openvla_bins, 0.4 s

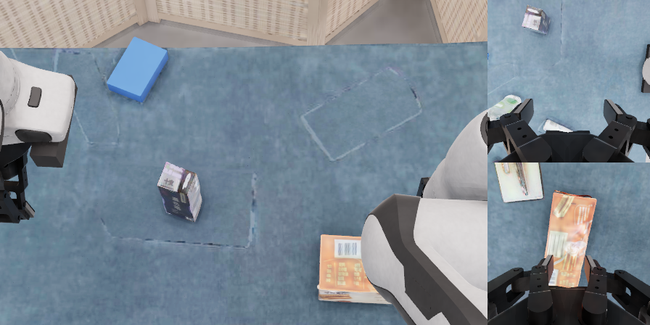R 245 112 883, 0 42 91, 10 90 -42, 40. L -250 16 776, 0 43 90, -5 90 -43, 85. Camera 1013, 0 -42 -91

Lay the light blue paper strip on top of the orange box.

done
